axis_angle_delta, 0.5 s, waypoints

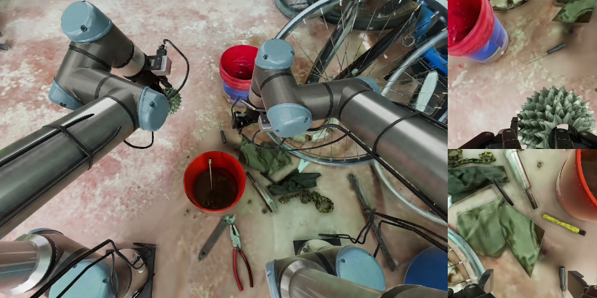R 422 -116 160, 0 0 -100, -10 100 0, 87. L 535 164 232, 26 -25 -93, -94 14 -30, 38. Camera 81 9 766, 41 -4 -91, -4 -100 2

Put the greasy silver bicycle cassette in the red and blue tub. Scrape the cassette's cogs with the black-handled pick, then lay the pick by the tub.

right position: -11.3 -8.3 7.6; rotation: 0.00 0.00 -1.00 5.5; gripper: 8.8
left rotation: -0.70 -0.24 0.68 0.1; gripper: 0.0
